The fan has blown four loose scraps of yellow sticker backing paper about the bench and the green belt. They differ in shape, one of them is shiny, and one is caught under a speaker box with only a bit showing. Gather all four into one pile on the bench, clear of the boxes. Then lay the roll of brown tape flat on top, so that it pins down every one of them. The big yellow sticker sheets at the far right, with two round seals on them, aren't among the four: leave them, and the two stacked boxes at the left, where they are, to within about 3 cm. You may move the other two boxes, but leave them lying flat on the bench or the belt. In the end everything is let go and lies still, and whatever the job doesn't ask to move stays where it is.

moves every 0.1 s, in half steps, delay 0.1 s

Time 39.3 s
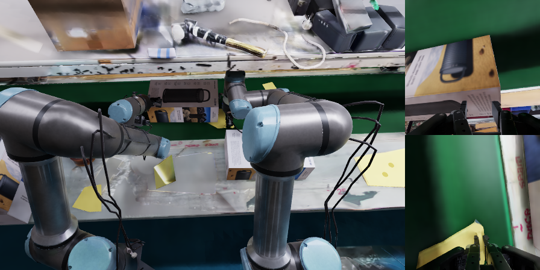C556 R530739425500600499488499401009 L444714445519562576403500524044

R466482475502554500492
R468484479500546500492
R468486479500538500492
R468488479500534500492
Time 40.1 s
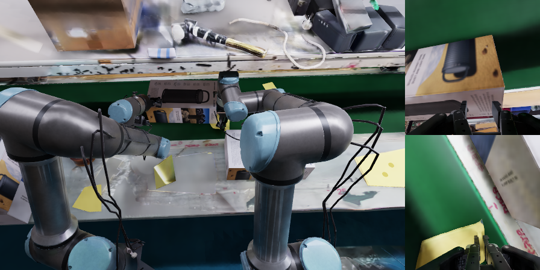C556 R523737419500600499456499410009 L444714445519562576403499524044

R479496486502516500492
R481496486502512500492
R481496486500510500492
R483496488500508500492
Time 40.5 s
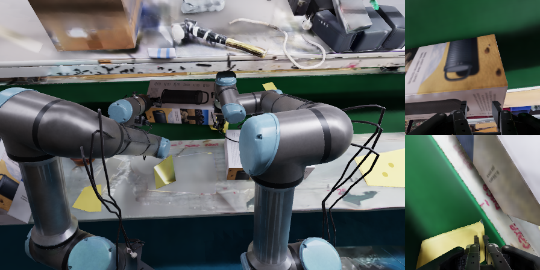C556 R521736417500600499450500413009 L444713445519562576403500524044

R485496489500508500492
R485496489500506500492
R487496491502506500492
R489498491
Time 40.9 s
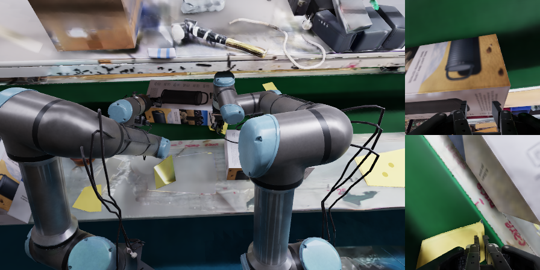C556 R520736416500600499448499415009 L444713445519562576403500524044

R489498493502504500492
R490498495502504500492
R490496495
R490496495500504500492
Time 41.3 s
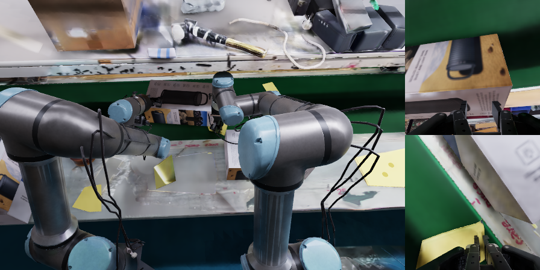C556 R519736415500600499446500416009 L444713445519562576403500524044

R490496495
R490496495500504502492
R490498495
R490496495502504502492
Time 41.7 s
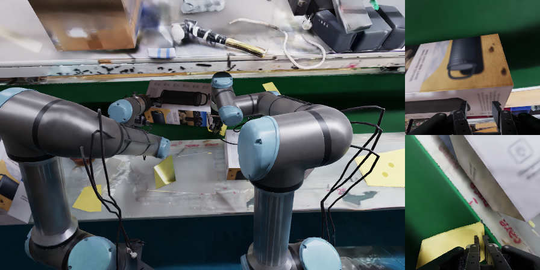C556 R518736414500600499445499417009 L444713445519562576403500524044

R491498493
R491498493502504500492
R490498495
R492498497
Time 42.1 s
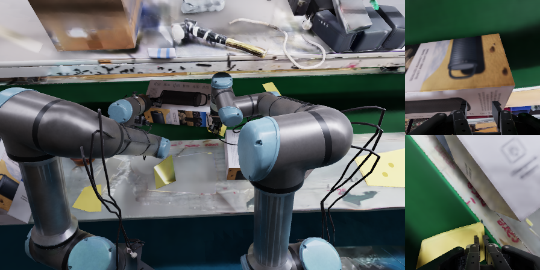C556 R517736413500600499444499417009 L444713445519562576403500524044

R494496499
R496496500
R496496500
R498498500
